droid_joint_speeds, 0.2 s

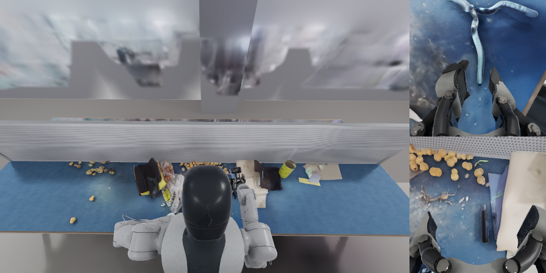R joints -90 -80 92 -127 -76 -3 63, 453 -231 205, 81 14 -57, 16 -99 -2, 121. L joints 65 -47 -9 -117 64 15 -30, 216 -8 39, 34 -61 -71, -87 -49 0, 28. Camera -107 -5 1295, 67 0 -75, 1 -100 0

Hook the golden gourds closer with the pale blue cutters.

[0.00, 0.00, 0.00, 0.00, 0.00, 0.00, 0.00, 0.00, 0.01, -0.03, 0.01, 0.08, 0.01, -0.02, 0.06, 0.77]
